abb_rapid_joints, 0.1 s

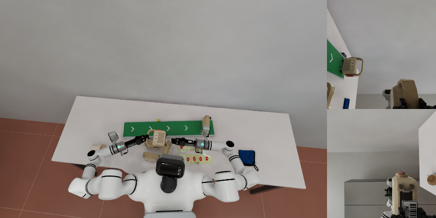R joints 10 95 -110 -74 139 73 -19, 271 -29 309, 11 99 0, -2 0 -100, 25. L joints 3 -91 105 69 -148 -76 28, 296 129 306, 38 -92 1, 1 1 100, 22. Camera -120 2 1398, 49 2 -87, 1 -100 -2
T_ROB_R: MoveAbsJ [9.7,95.3,-110.4,-74.3,139.1,73.5,-19.4], vmax, fine, tool0;
T_ROB_R: g_MoveTo 25.3;
T_ROB_L: MoveAbsJ [2.7,-90.7,105.3,68.9,-148.2,-75.7,28.2], vmax, fine, tool0;
T_ROB_L: g_MoveTo 21.9;

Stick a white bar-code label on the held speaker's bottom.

T_ROB_R: MoveAbsJ [10.7,95.9,-110.7,-73.9,138.7,72.6,-18.9], vmax, fine, tool0;
T_ROB_R: g_MoveTo 14.3;
T_ROB_L: g_MoveTo 0.0;
